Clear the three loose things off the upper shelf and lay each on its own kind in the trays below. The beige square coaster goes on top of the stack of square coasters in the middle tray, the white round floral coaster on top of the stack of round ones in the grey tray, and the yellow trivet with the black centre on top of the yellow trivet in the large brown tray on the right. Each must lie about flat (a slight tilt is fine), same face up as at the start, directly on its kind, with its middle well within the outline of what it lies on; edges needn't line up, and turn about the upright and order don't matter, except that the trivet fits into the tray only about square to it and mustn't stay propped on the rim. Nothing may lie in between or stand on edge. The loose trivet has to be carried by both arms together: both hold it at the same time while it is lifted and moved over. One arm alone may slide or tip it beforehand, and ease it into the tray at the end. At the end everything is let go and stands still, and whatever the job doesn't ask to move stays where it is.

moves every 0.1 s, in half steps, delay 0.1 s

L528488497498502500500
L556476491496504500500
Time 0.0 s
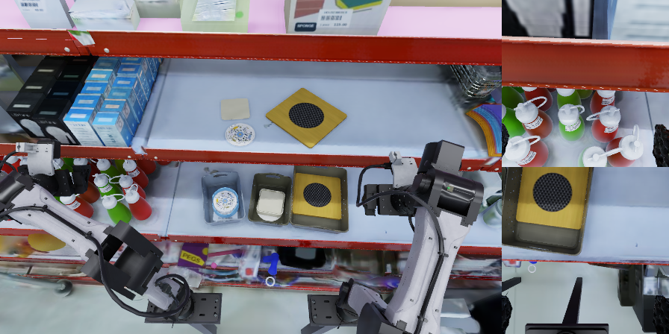C557 R581661328499591542600502497094 L387659353501555583600500498094

L582466488494506500500
L577466486496504500500
L583464480496504498500
L585470478492502494500
L595472479490504490500
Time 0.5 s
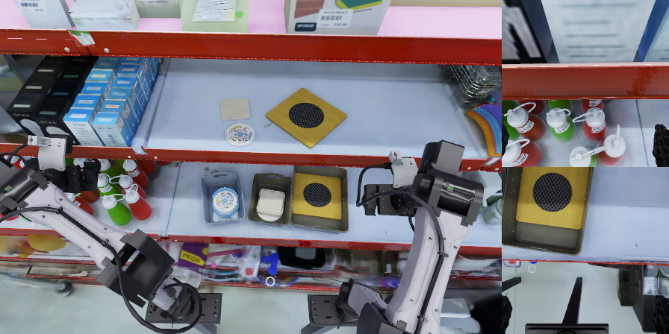C557 R581661328499591542600502497094 L398653353503557582600504494094

L577478482492502492500
L579470478492500494500
L581464476492500496500
L595456475492502496500
L573458476
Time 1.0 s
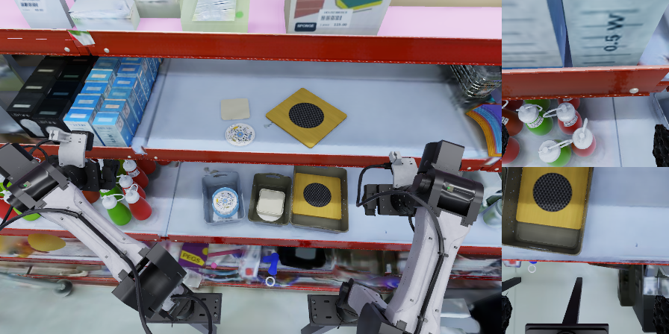C557 R581661328499591542600502497094 L411650351507561579600501490094

L575456476496498498500
L579458476494498496500
L593456480494500498500
L569460477
L569464479496496498500
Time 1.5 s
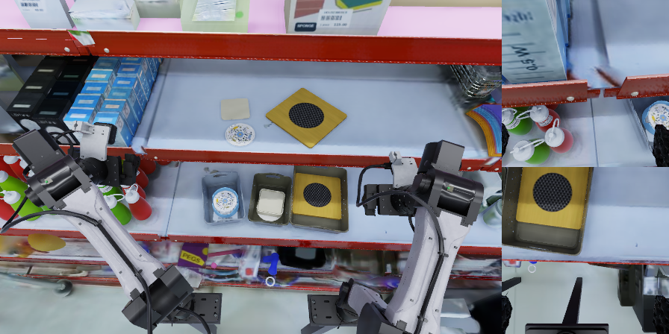C557 R581661328499591542600502497094 L426644350510563577599501485094

L571468485494496498500
L586468492494498498500
L588470494494496500500
L582472494496492500500
L574474498496488500500
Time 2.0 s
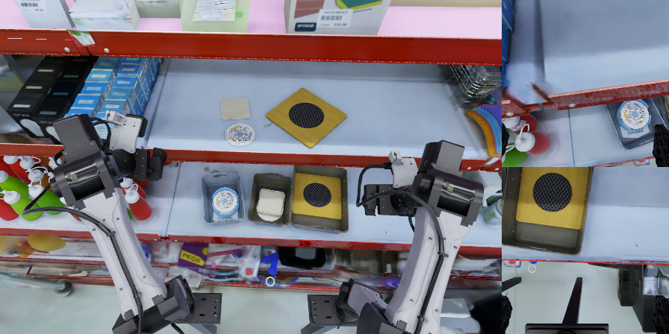C557 R581661328499591542600502497094 L445641352516567572597500478094

L566478507498486500500
L563478515500484502500
L559480523502484502500
L531476525506482502500
L530476533506482500500
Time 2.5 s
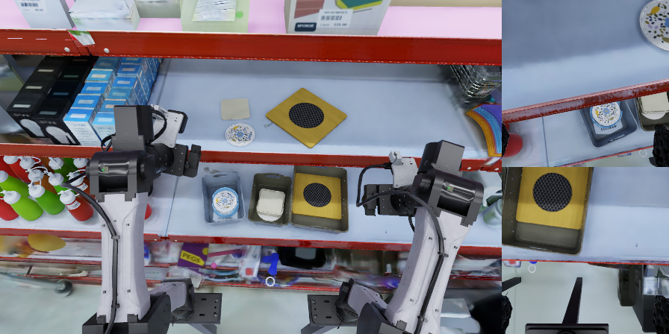C557 R581661328499591542600502497094 L462642353518572567597500474094

L538474538508484500500
L560470545510490500500
L542472536510488500500
L538470540512486499500
L546468540512488497500
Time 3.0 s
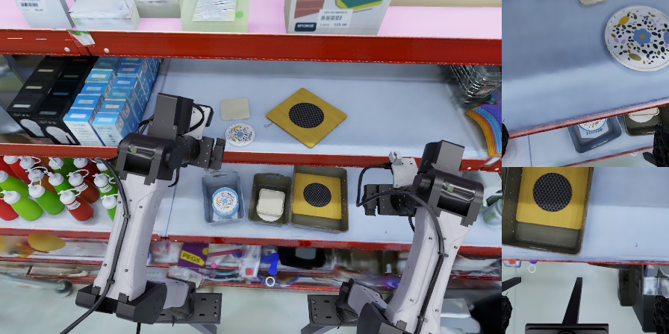C557 R581661328499591542600502497094 L474643358516575564597500475094

L562468543512492497500
L548472538510490498500
L536472534510488498500
L528470531512488497500
L527470525512490497500
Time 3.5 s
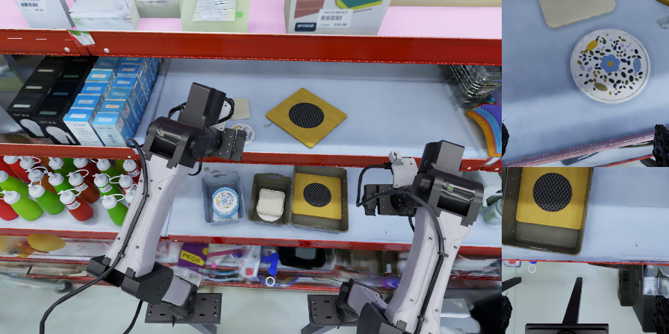C557 R581661328499591542600502497094 L486643364517575563597500474094

L523476521510492498500
L519476521508492498500
L515476519508492498500
L513478515508494498500
L511482512506494498500
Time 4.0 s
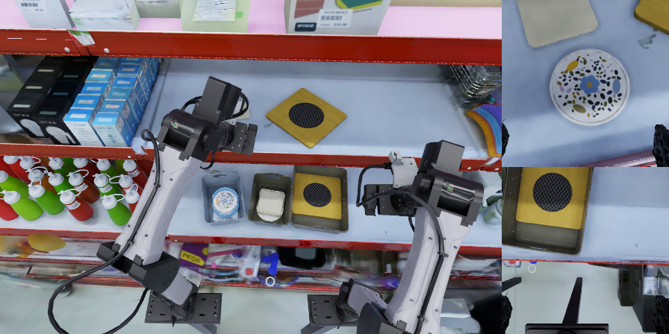C557 R581661328499591542600502497094 L491642366517575564597500474094

L511482512506494500500
L513480511506494500500
L506484508506494500500
L500484504504494500500
L494484502504494500500
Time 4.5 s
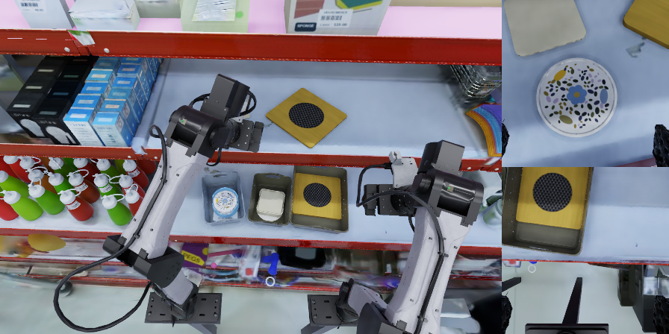C557 R581661328499591542600502497094 L494642368518575564597500474094

L494484502504494500500
L492488502504494500500
L494488500504494500500
L494490500504494502500
L496492500
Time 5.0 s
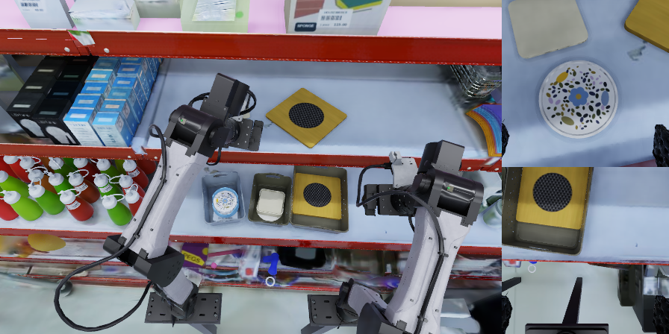C557 R581661328499591542600502497094 L493640368516574566597500476094

L498494500
hold
hold
hold
hold
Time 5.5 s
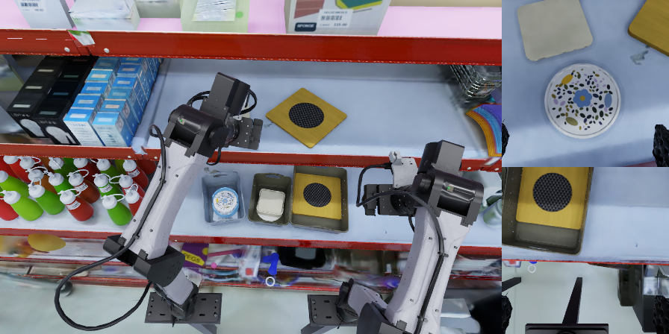C557 R581661328499591542600502497094 L493640368515573566597501477094

hold
L503520514
L507536530
L510550540
L512544547
L510532548508502494500
L508526546510502494500
L508522538510504494500
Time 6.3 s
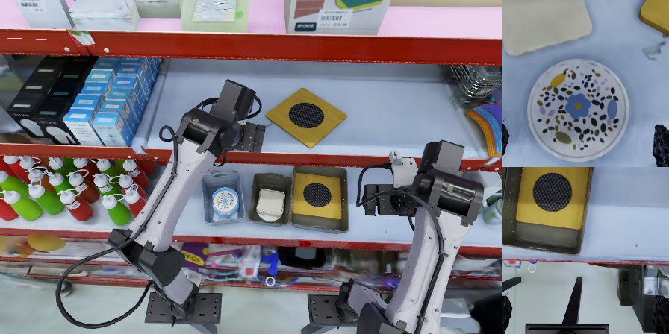C557 R581661328499591542600502497094 L494650373512576564598502479094

L509516530510504494500
L507510522510504494500
L503506516510504494500
L498512508506504496500
L496518504
